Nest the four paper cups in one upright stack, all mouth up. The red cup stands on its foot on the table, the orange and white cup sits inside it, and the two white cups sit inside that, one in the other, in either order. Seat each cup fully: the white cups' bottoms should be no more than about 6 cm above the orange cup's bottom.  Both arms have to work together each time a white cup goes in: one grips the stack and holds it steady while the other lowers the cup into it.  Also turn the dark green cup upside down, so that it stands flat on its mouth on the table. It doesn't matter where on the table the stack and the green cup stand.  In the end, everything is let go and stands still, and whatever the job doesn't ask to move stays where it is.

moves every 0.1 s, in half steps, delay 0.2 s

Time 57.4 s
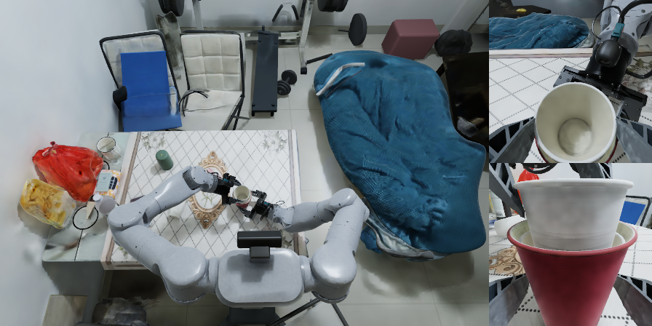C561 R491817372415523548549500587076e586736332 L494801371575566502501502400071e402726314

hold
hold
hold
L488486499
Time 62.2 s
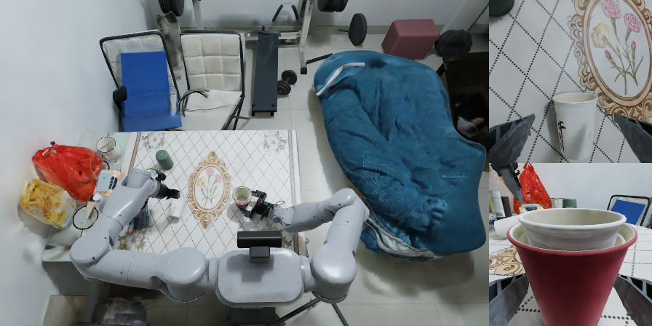C561 R491817372415523548549500587076e586736332 L413805369524595518596480478082e388714287

L514556501
L515560500
L515560500
L511548499
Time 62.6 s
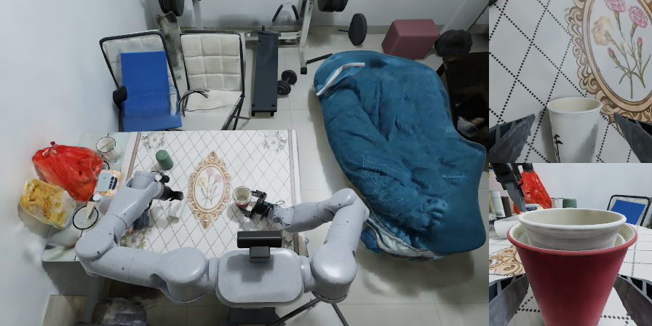C561 R491817372415523548549500587076e586736332 L416814370525595517595479477082e389717291

L509536498
L504518499500500500494
L502506499500500500494
L500500500500500500488
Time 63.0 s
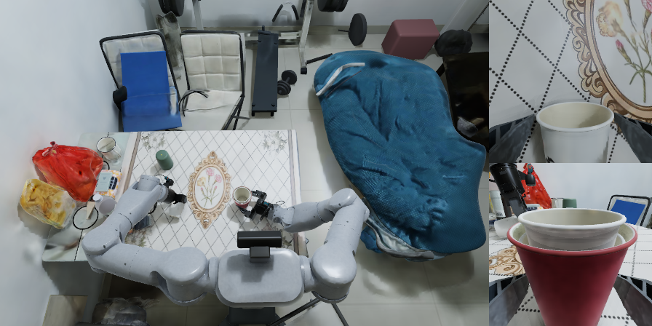C561 R491817372415523548549500587076e586736332 L418822370525595517595479477081e390721294

L500500500500500500488
L500500500500500500488
L500500500500500500488
L500500500500500500494
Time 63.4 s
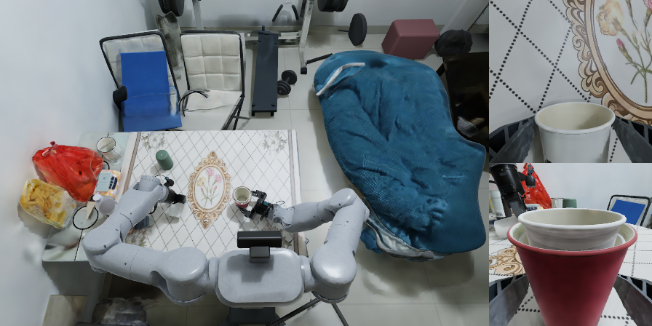C561 R491817372415523548549500587076e586736332 L418822370525595517595479477071e390721294

L500500500500500500494
L500482500500500500494
L500462500500500500504
L499438504e491468485
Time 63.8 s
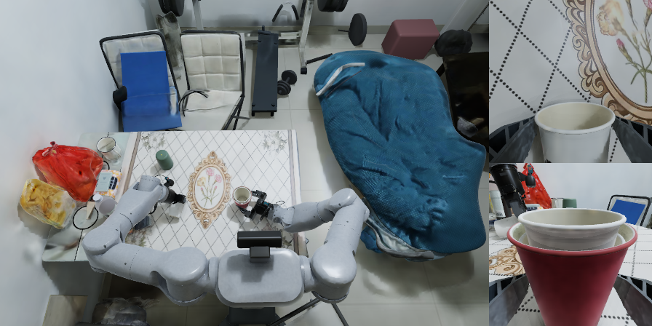C561 R491817372415523548549500587076e586736332 L418822370525595517595479477070e390721294

L499424504e490466481
L497450505
L499480506
hold
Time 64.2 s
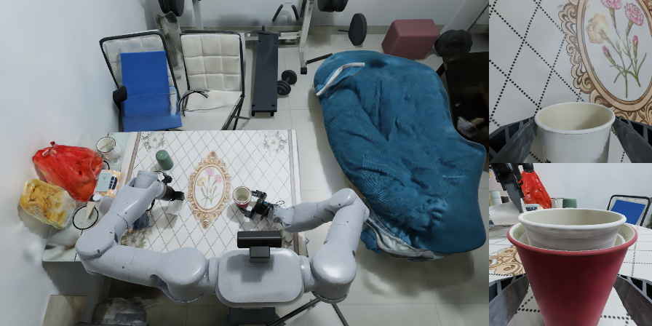C561 R491817372415523548549500587076e586736332 L418811370525595516595479478070e389716291

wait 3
L514482501507504496500
L529466501513508489500
L551446502520512484500
L567436502525516482500
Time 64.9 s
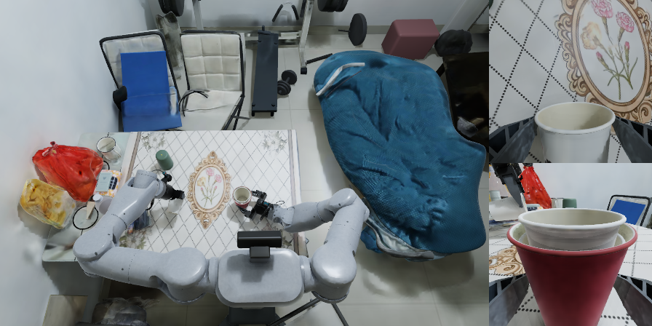C561 R491817372415523548549500587076e586736332 L419809370526595518595478476070e388715290

L582436500528516480500
L584442500527516482500
L579454497523514483500
L571462497518512486500
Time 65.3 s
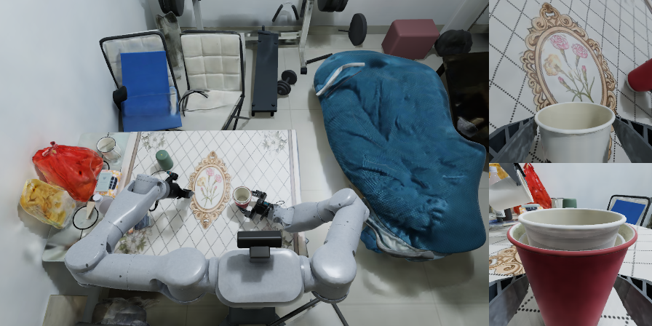C561 R491817372415523548549500587076e586736332 L435796371542585532587471461070e387711282

L563470497516510487500
L564472499516510487500
L566474498516512487500
L565476496516512487500
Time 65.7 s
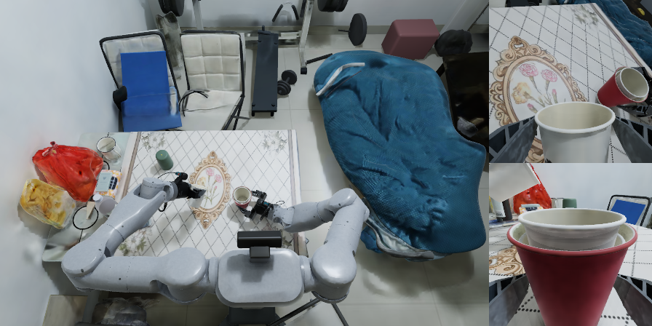C561 R491817372415523548549500587076e586736332 L447788371552576539581469451070e386710280

L569478497518512486500
L571478497518512484500
L565484496516512485500
L565486496518514486500
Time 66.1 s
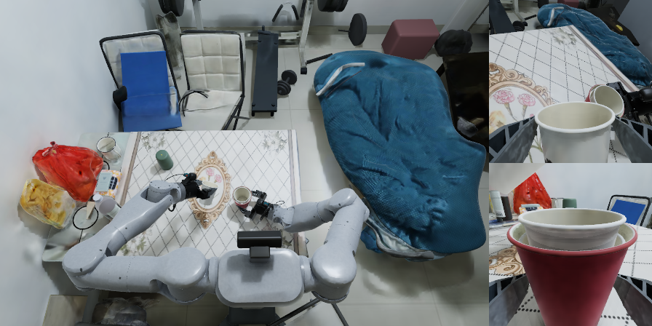C561 R491817372415523548549500587076e586736332 L462782372563563544573469439070e386711280

L571486495522516485500
L555490495516512487500
L551494494516512485500
L556492498523514483500
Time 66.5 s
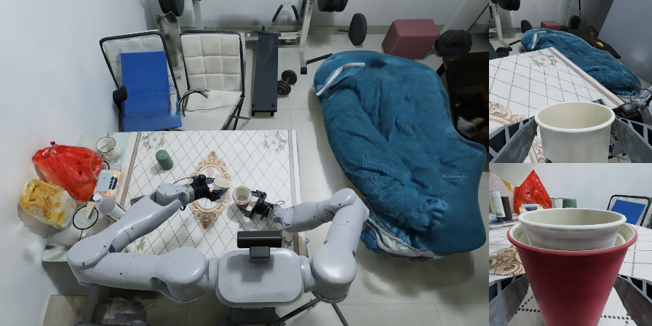C561 R491817372415523548549500587076e586736332 L475778372573550546564471429070e387713284

L541502494513510489500
L534504496514510487500
L537500501520514484500
L530508497513512489500
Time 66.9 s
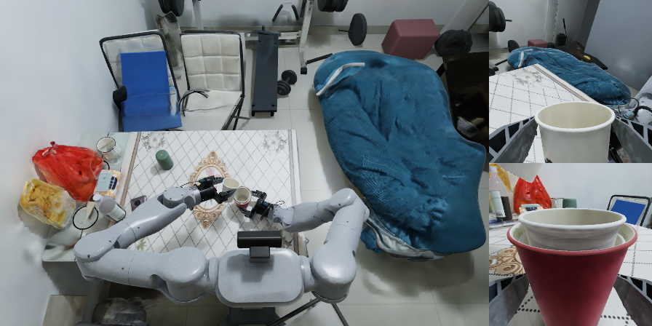C561 R491817372415523548549500587076e586736332 L484776372582536546555475420070e388717288

L525508498513510489500
L523506498518510486500
L521510497516510487500
L517512498515510489500
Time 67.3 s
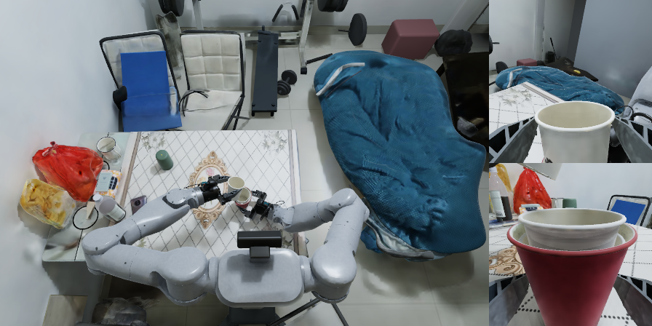C561 R491817372415523548549500587076e586736332 L490776372588521543546481413070e390721293

L515510500515512489500
L513510499513510489500
L508508500510506492500e512528509
L509510498515510489500e517536513
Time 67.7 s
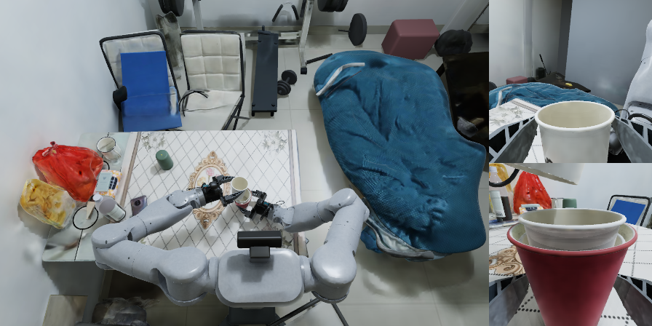C561 R491817372415523548549500587076e586736332 L493776372592509537538488408070e393726298

L509508498523514483500
L506512500516510487500
L504510501510506492500
L502504500510506492500
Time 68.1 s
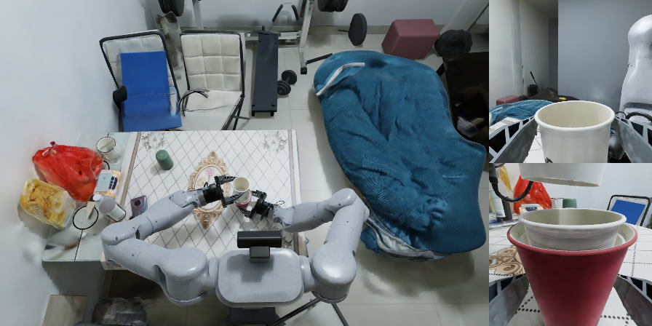C561 R491817372415523548549500587076e586736332 L495777371595496530530496405070e397733301

L502504500505504495500
hold
hold
hold
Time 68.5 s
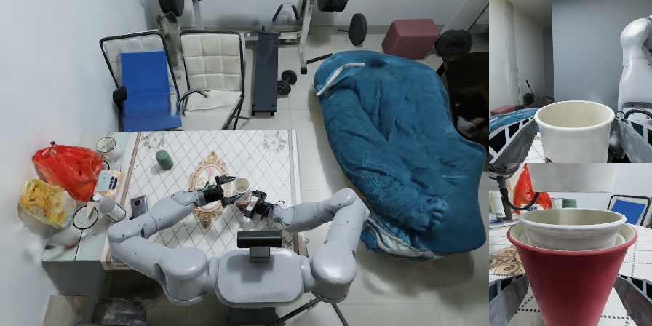C561 R491817372415523548549500587076e586736332 L495778371596491527527500404070e399736303

hold
L500514500502500499500
L500528500
L500546498
L501550496
L500538498
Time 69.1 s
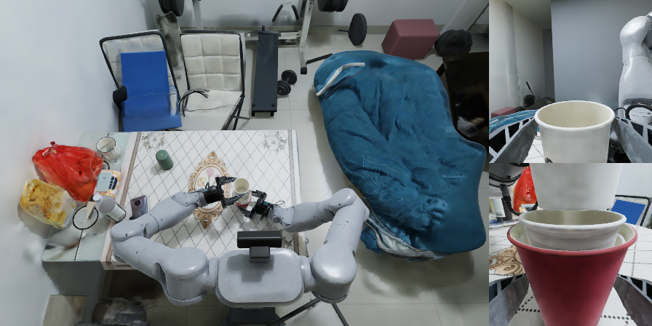C561 R491817372415523548549500587076e586736332 L495781372596489527527502404070e400738304

L500530498e514528493
L500528500e515530491
L500528500
L502522500
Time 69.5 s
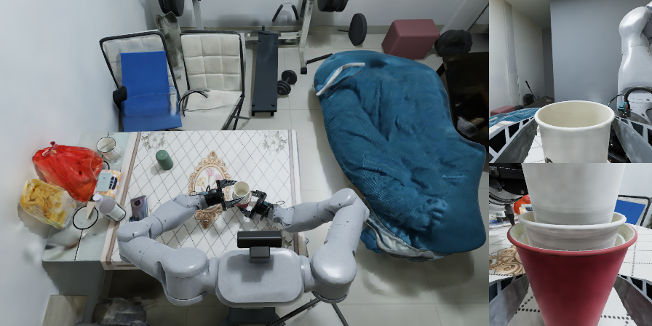C561 R491817372415523548549500587076e586736332 L495789371596489527527501404070e404743304

L502518500
L500510500
L500510500e507516489
L500510498e507520487
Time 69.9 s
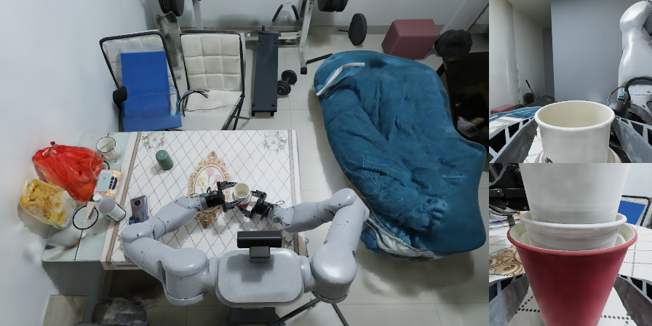C561 R491817372415523548549500587076e586736332 L495793371596489527527501404070e406746304

L500512500
L500514500
L500510500
L498506500
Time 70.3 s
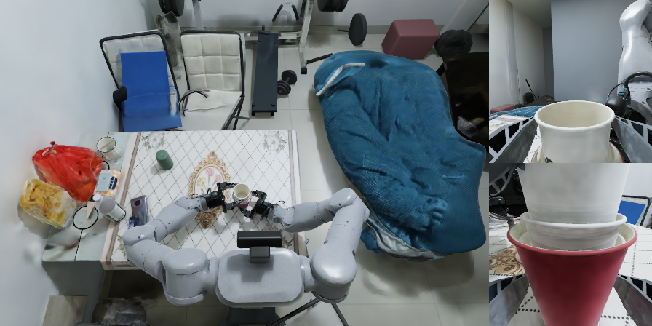C561 R491817372415523548549500587076e586736332 L495795371596489527527501404070e407749303

hold
hold
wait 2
L500502500502500500514
L500500500502500500513
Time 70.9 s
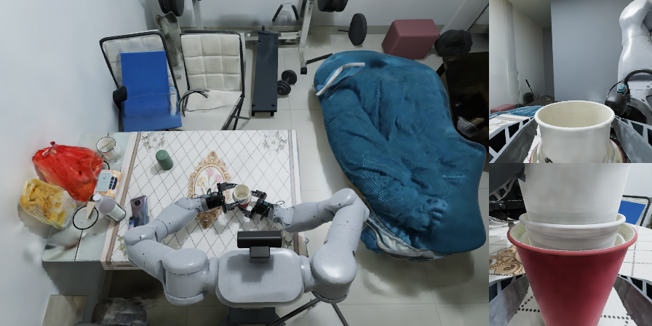C561 R491817372415523548549500587076e586736332 L495796371596489527527501404070e408749303

L500500500500500500509
hold
hold
hold
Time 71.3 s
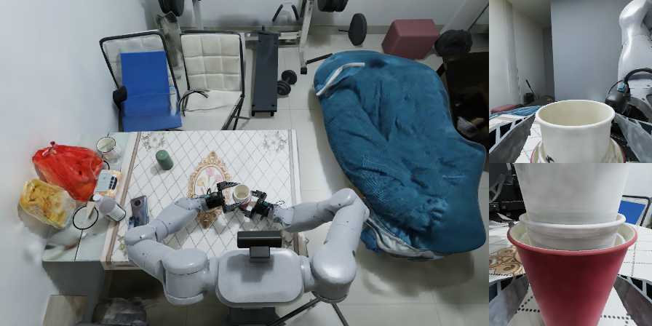C561 R491817372415523548549500587076e586736332 L495796371596489527527502404082e407749302

L492484498
L483470496
L468452494
L461442492
L457438491
L459438490e464464464
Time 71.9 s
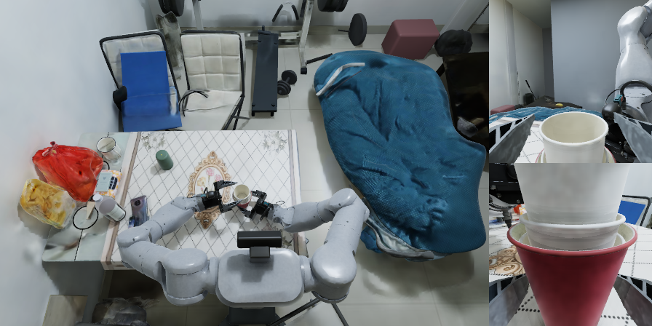C561 R491817372415523548549500587076e586736332 L491789370596489527527501404082e403745300

L469450492e475474469
L477466492
L489484493
L497494497
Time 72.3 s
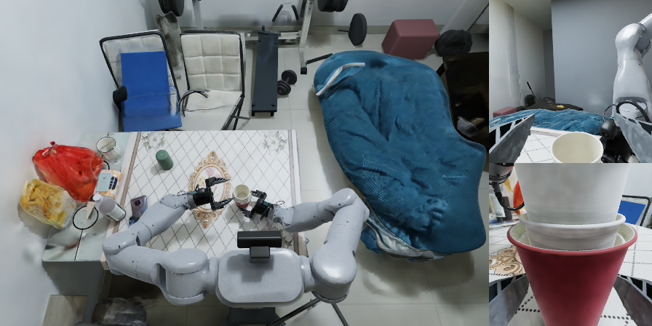C561 R491817372415523548549500587076e586736332 L484779369596489527527502404082e397738295

L500500500
hold
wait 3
R500500500500500500514
R500500500500500500507
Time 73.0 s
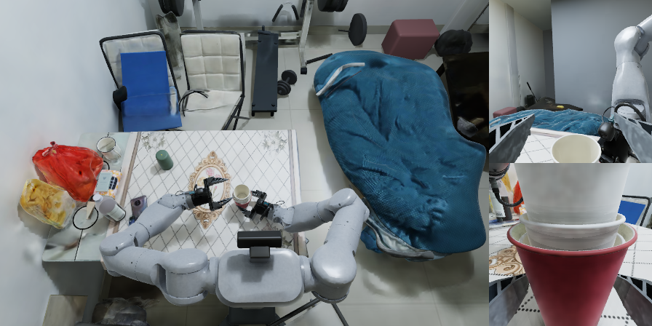C561 R491817372415523548549500587076e586736332 L483777368596489527527502404082e396737294

R500500500500500500505
hold
hold
hold
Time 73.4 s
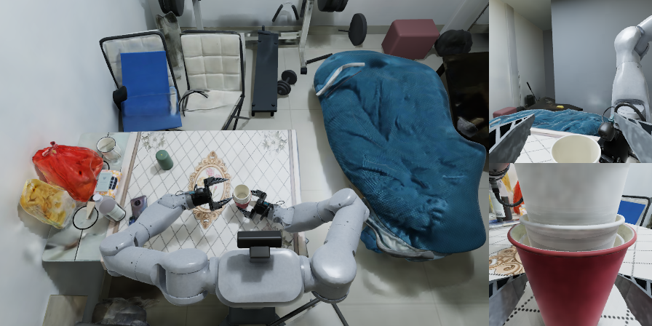C561 R491817372415523548549500587082e587736332 L483777368596489527527502404082e396737294

R510498494
R521494489
R528494486
R520496495e527502482
R530482487e543492476
R547466479
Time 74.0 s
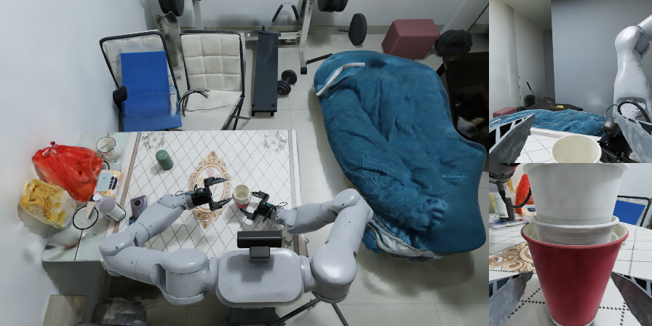C561 R494816369415522548549500587082e590735330 L483777368596489527527502404082e396737294

R555454477
R554448481
R545458486
R535472492e541480467
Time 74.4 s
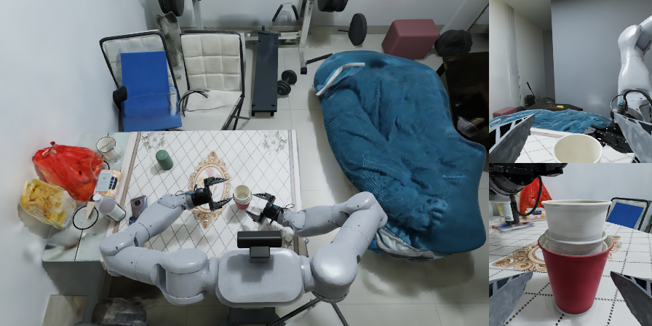C561 R501808364415522547548500587082e599731326 L483777368596489527527502404082e396737294

R517486496e524494477
R510496502
hold
hold
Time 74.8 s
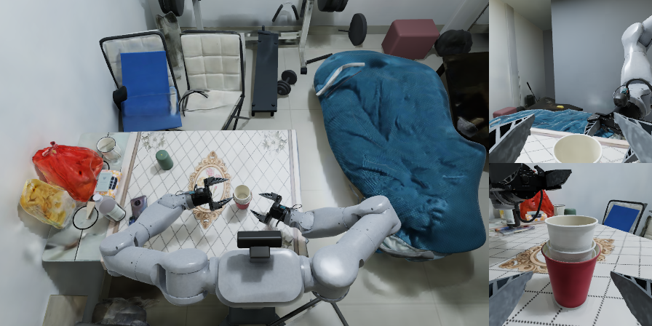C561 R506803363415522548549500587082e606726321 L483777368596489527527502404082e396737294

hold
hold
hold
hold
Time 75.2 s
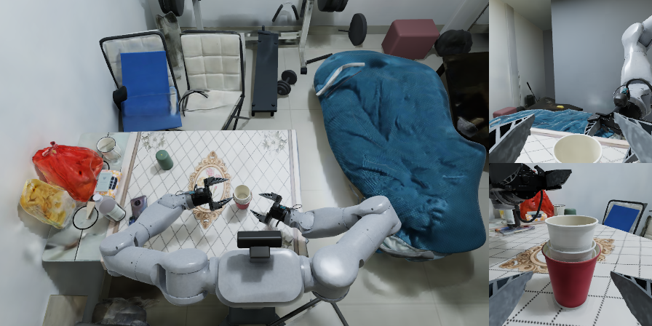C561 R506803363415522548549500587082e606726321 L483777368596489527527502404082e396737294

hold
hold
hold
hold
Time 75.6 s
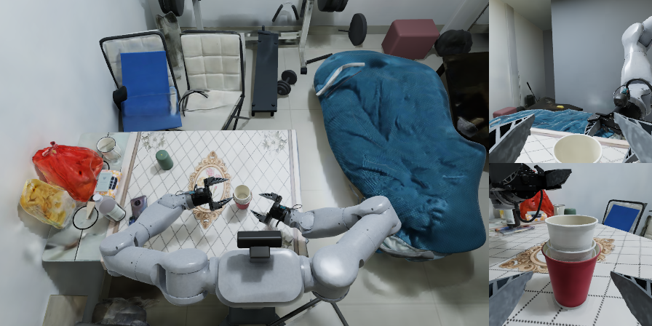C561 R506804363415522548549500587082e606726321 L483777368596489527527502404082e396737294

hold
hold
hold
hold
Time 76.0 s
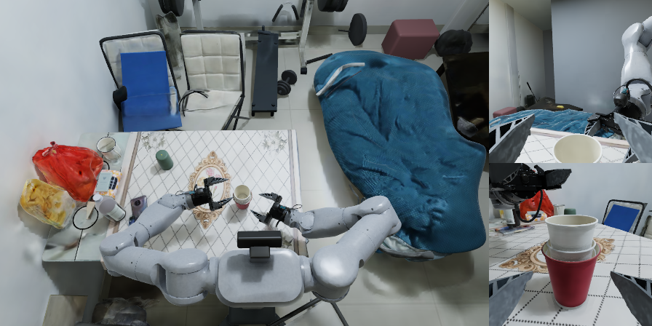C561 R506804363415522548549500587082e606726321 L483777368596489527527502404082e396737294

done
